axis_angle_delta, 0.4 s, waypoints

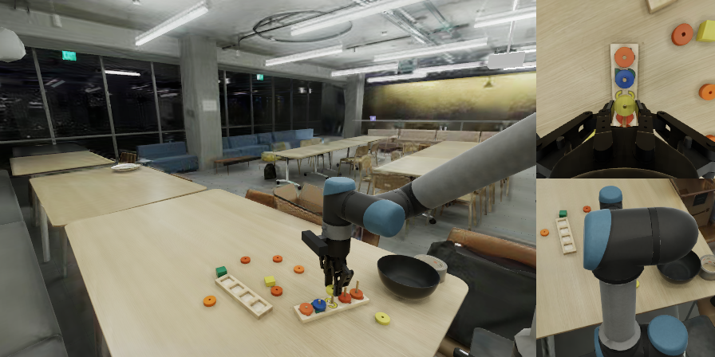R 436 -95 70, 1 0 -100, 75 -66 1, 34. Camera 289 536 539, 47 -85 -25, -88 -48 -1

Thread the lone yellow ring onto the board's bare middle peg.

position: -0.1 0.1 0.9; rotation: -0.51 -0.86 0.01 0.1; gripper: 0.0
